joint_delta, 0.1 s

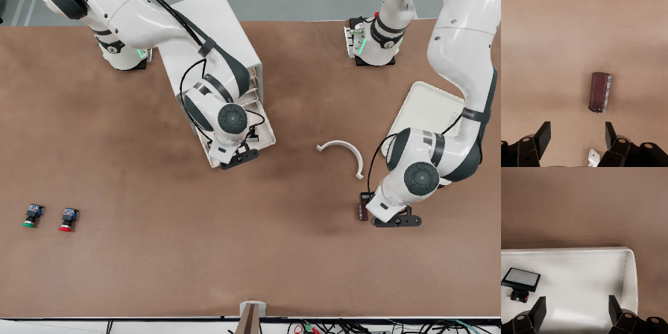R joints 33 39 13 -86 -3 109 24, 445 -73 105, -26 -12 -96, 39 -92 1, 74. L joints -9 36 -5 -93 11 122 -20, 647 410 92, -10 11 -99, 2 -99 -11, 65. Camera 867 25 1045, -33 -2 -94, 0 100 -3

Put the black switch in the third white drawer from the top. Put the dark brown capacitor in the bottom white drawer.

R498484502480504511499501 L517516482542476459558499
